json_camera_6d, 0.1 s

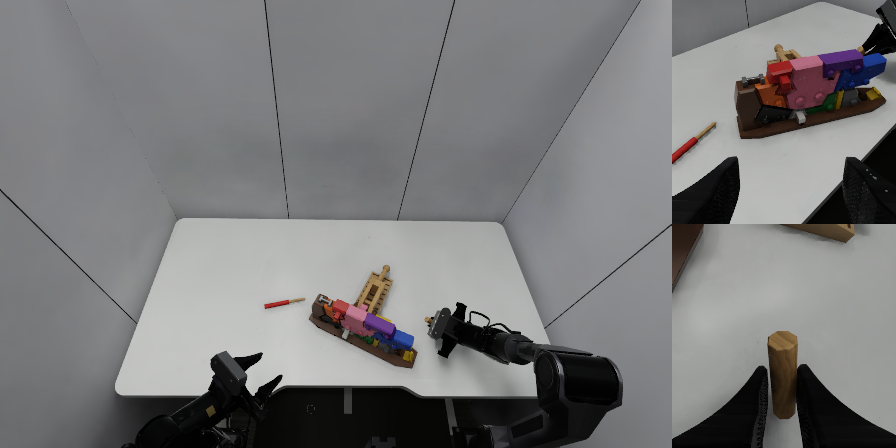R 275 277 965, -39 4 92, 43 -88 22, 13. L -144 303 723, 61 -21 76, 72 54 -42, 56. Camera 970, 2 -63 -77
{"right": {"position": [0.275, 0.277, 0.965], "rotation": [-0.812, -0.480, -0.331, 0.429, -0.876, 0.219], "gripper": 0.013}, "left": {"position": [-0.144, 0.303, 0.723], "rotation": [0.326, -0.811, -0.486, 0.724, 0.544, -0.423], "gripper": 0.056}}

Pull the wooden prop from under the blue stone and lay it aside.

{"right": {"position": [0.305, 0.264, 0.974], "rotation": [-0.899, -0.401, -0.177, 0.383, -0.915, 0.125], "gripper": 0.000}, "left": {"position": [-0.144, 0.303, 0.723], "rotation": [0.326, -0.811, -0.486, 0.724, 0.544, -0.423], "gripper": 0.056}}
